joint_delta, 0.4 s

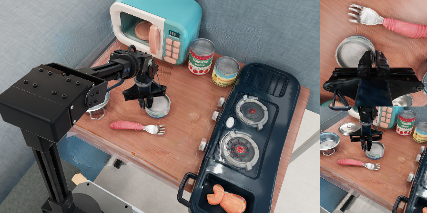R joints 9 14 24 0 50 -32, 306 49 35, 1 0 -100, -65 76 0, 6. Camera 22 -170 610, 44 27 -86, 53 -85 0

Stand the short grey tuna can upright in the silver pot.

R500470486503541493494
